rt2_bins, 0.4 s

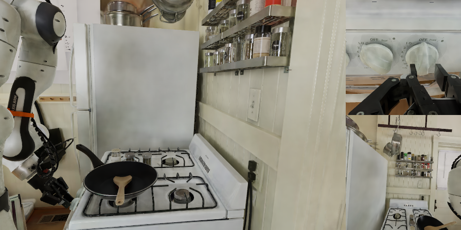R 230 140 -44, 56 -35 -75, -53 -85 0, 31. Camera 76 -650 438, 64 75 -18, 77 -64 3

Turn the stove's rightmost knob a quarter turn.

0 129 128 128 128 128 128 255
